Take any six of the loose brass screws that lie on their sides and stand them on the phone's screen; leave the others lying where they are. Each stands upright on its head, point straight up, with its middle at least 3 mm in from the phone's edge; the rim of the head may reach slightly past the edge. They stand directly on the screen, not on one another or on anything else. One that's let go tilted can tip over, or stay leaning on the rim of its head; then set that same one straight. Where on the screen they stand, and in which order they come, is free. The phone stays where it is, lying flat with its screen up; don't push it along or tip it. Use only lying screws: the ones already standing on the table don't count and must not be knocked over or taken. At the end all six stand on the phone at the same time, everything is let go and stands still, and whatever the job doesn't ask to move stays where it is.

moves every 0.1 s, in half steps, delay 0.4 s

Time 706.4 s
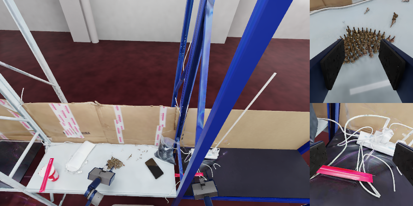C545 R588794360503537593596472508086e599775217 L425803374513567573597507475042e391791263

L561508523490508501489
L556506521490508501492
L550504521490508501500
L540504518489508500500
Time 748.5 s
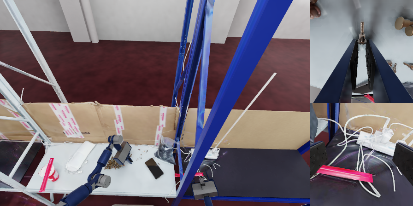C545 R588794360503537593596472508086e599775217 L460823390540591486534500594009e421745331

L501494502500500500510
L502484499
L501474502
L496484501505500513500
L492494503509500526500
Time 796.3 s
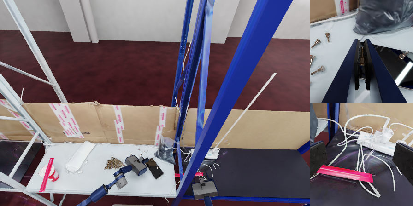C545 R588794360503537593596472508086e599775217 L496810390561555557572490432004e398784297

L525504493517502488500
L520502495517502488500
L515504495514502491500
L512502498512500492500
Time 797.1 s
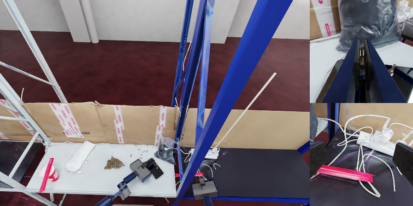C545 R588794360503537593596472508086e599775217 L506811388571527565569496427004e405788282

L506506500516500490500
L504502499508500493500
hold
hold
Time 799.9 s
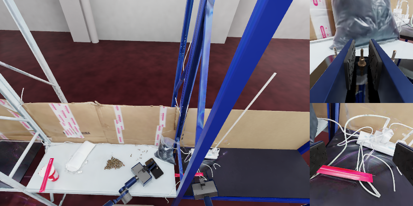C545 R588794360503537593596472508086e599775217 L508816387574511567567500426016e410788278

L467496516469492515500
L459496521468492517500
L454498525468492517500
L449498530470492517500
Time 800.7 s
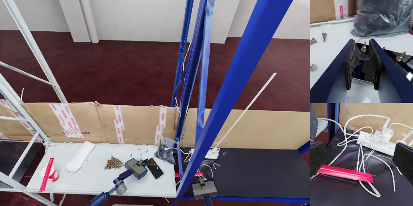C545 R588794360503537593596472508086e599775217 L494812389562549561575486435016e397787290

L466500523484494510500
L446508527474490516500
L465500521484492510500
L467500522485492512500
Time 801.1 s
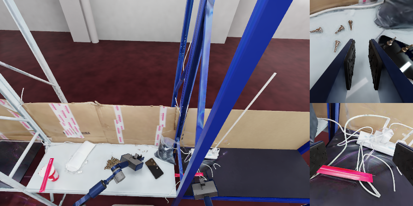C545 R588794360503537593596472508086e599775217 L482811397551566554581483444016e396781304

L454512527476488517500
L469502521486492509500
L476502517486492509500
L468510517481488513500
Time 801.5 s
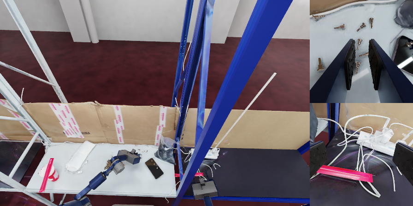C545 R588794360503537593596472508086e599775217 L474813401542578546586483451016e397774313

L474506516485490512500
L479504514485492512500
L482506510485492512500
L484506510489492510500
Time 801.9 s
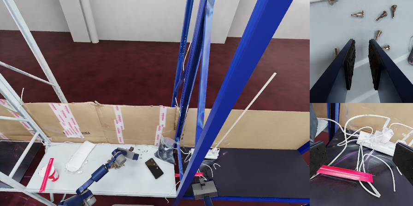C545 R588794360503537593596472508086e599775217 L466816404530588537591485460016e401767321

L490504508492494507500
L493504505493496505500
L495504504494494506500
L494508502491492510500
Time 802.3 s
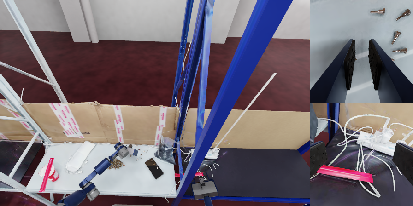C545 R588794360503537593596472508086e599775217 L461817408520594529594490468016e405759327

L496506501489492510500
L497504503490494508500
L497502503492496507500
L499500503
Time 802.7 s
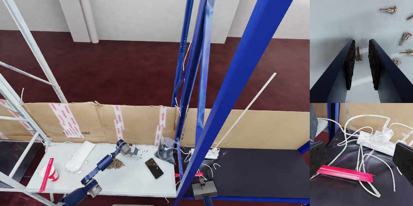C545 R588794360503537593596472508086e599775217 L459819408514596524596493473016e409754331

hold
hold
hold
L501508497500498500500
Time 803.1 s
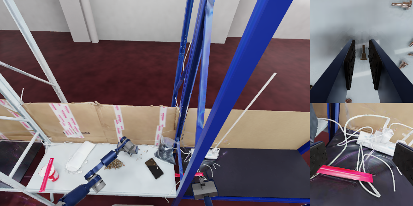C545 R588794360503537593596472508086e599775217 L458820409507598517597497477016e415746334

L501514496
L499514496500498500500
L499514498
L499508498500498500500
L499508498
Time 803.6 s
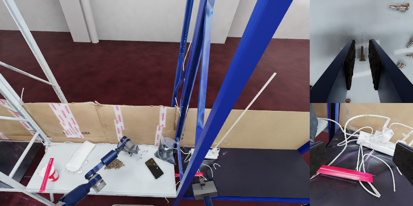C545 R588794360503537593596472508086e599775217 L458820409507598518597497478016e416745334

L500512500
L500510500
L498508501
hold
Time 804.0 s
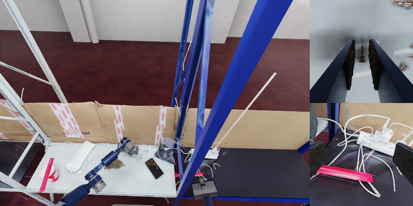C545 R588794360503537593596472508086e599775217 L458822408507598518598497479016e416746334

hold
hold
hold
L501500497500500500495
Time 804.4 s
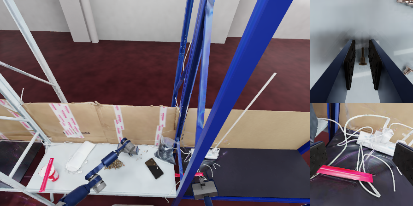C545 R588794360503537593596472508086e599775217 L458824409507598518598497480016e416746333

L500500500500500500495
L500500500499500498493
L500500500500500500494
L500500500500500500495
L502498499502500499495
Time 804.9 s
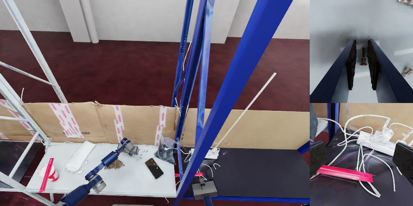C545 R588794360503537593596472508086e599775217 L458824409506598518598497480013e416746333

hold
hold
hold
L500500500500500500505
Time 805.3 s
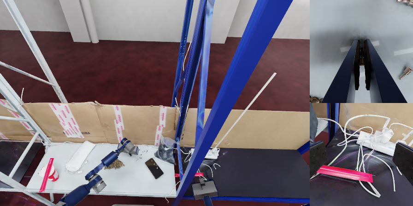C545 R588794360503537593596472508086e599775217 L458824409507598518598497479004e416746333

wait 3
L506480498509508490500
L511460494521514480500
L517470483524516479500
L526486476523516481500
L534490471525514481500
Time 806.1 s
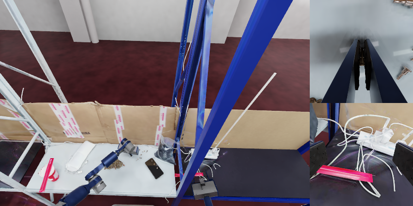C545 R588794360503537593596472508086e599775217 L460823409510597520597495478004e414749332

L545486465527516480500
L549490460526516483500
L551490457524514483500
L533496472513508489500
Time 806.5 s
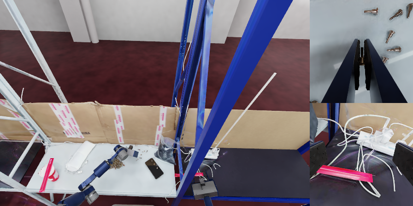C545 R588794360503537593596472508086e599775217 L464816405527590535593486465004e403765323

L533496474516506490500
L551490463523510488500
L538496470516508490500
L537498472518508490500
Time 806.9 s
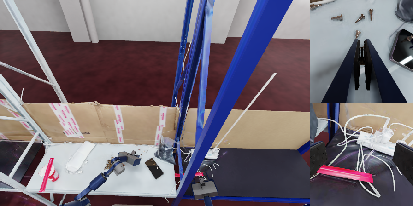C545 R588794360503537593596472508086e599775217 L475814397543578546586482452004e397777310

L549496464524510485500
L537496472518506490500
L538498470518506490500
L549496464527510486500
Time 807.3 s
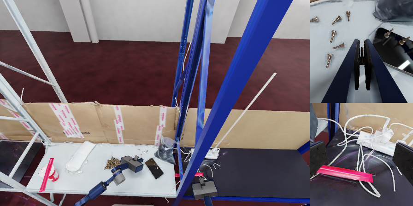C545 R588794360503537593596472508086e599775217 L483812392551567554582482445004e396783300

L533500474518508492500e515516446
L526502478516504492500e520512449
L533500478521504488500
L530502477518506490500
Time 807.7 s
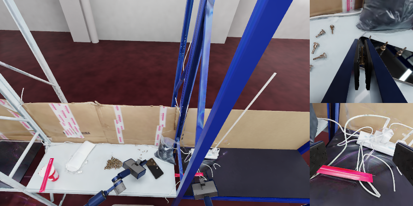C545 R588794360503537593596472508086e599775217 L493810386560551561576485437005e396787289

L525504481516506492500
L518506485518504492500
L515506488514502493500
L514504491511502494500
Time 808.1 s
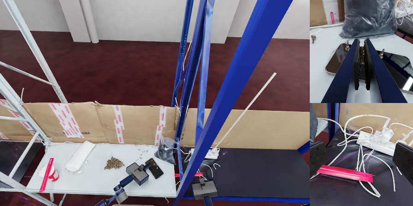C545 R588794360503537593596472508086e599775217 L500810380567537564572489432005e399790278

L510502492509502495500
L507504495511502494500
L505506496514502493500
L506506494514502493500
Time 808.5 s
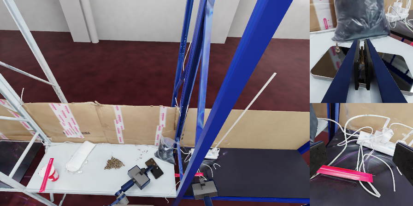C545 R588794360503537593596472508086e599775217 L504811377570526566570493429005e402791270

L507506495514502493500
L506504498511502496500
hold
hold
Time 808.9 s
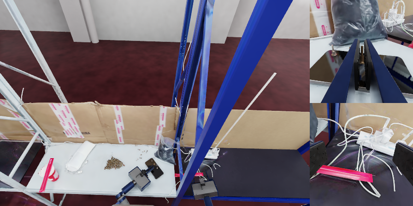C545 R588794360503537593596472508086e599775217 L505812376572516567568497427005e406790267

hold
hold
L500506500
L500512500501500497500
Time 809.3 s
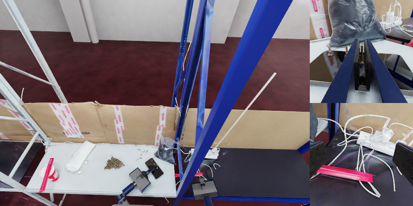C545 R588794360503537593596472508086e599775217 L506813375573510567567500426005e408790265

L500512500
L500512500501500497500
L500510500503500497500
L500510500
L500508500501500497500
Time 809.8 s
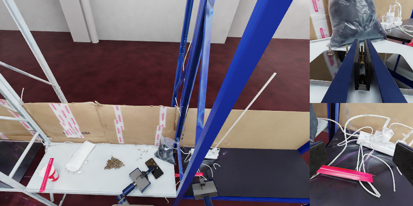C545 R588794360503537593596472508086e599775217 L506814376573509567568500426005e409790265

hold
hold
hold
hold
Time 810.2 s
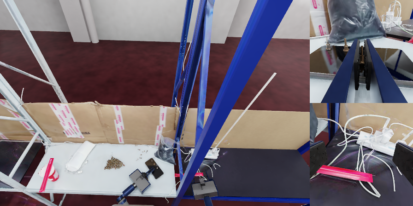C545 R588794360503537593596472508086e599775217 L506817375574507567567500426005e411789265

L500500500500500500514
L500500500500500500511
hold
hold
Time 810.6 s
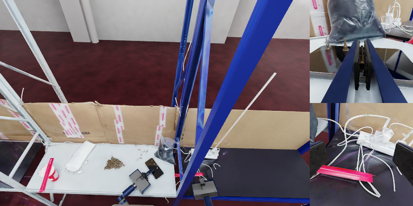C545 R588794360503537593596472508086e599775217 L506817375574506567567499426005e411789265

hold
hold
L485484488
L472466474
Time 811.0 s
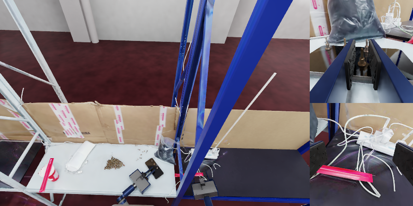C545 R588794360503537593596472508086e599775217 L506817375574506567567499426016e410789265

L478474486489500512500
L487492498476500523500
L485500505473500526500
L480492515477500525500
L472496523475500526500
L467500528475498526500
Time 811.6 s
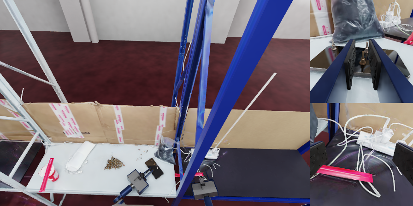C545 R588794360503537593596472508086e599775217 L502813372573515567568498427016e403790264

L467496533477498525500e492478587
L465498533475498526500
L464498536472498524500
L461500539475498526500
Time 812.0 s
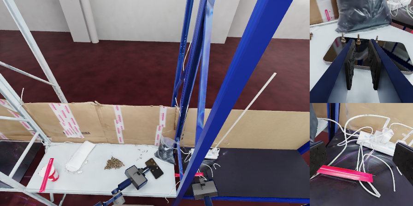C545 R588794360503537593596472508086e599775217 L497812376567541562569497427016e392789281

L460504537475498526500e536464566
L462504537475498526500e546462560
L467506533474498524500
L466506537477498525500
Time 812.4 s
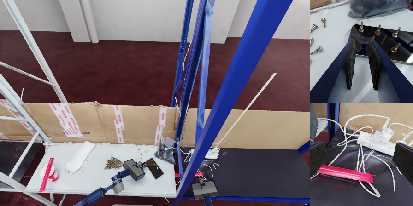C545 R588794360503537593596472508086e599775217 L489812382556565552570496429016e391783300

L482500521488498515500
L484504516488498513500
L477510519481498519500
L483504517484498516500
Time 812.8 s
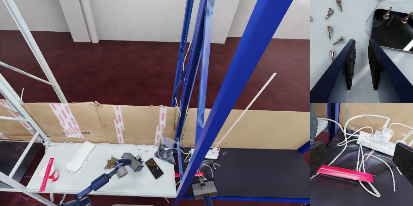C545 R588794360503537593596472508086e599775217 L481815390541583538572497431016e399774314

L488504515486498513500
L489506512486498513500
L491506510489498512500
L494502508491498511500
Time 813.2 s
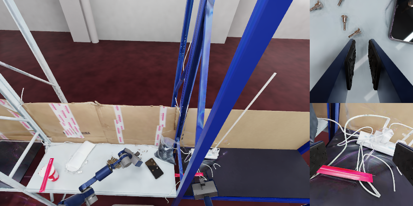C545 R588794360503537593596472508086e599775217 L476817394529592528574498432016e404764323

L498500505496500506500
L499502503494500506500
L496510501489498512500
L497508503488498513500
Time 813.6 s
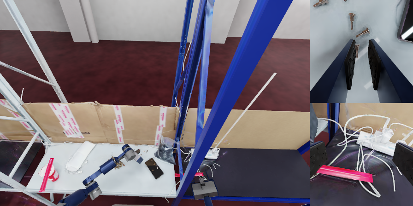C545 R588794360503537593596472508086e599775217 L474818396519596520575499434016e411756329

L497506503488500513500
L503500501494500506500
L505496502
hold
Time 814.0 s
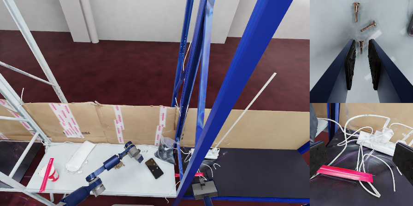C545 R588794360503537593596472508086e599775217 L472820396511599513576500434016e417748332

hold
hold
hold
L497510499498498501500
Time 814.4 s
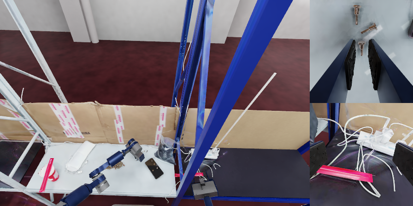C545 R588794360503537593596472508086e599775217 L472820397507599509576501435016e423741334

L497516497497496503500
L499514498
L502510499496498501500
L499508498e517478500
L500506500
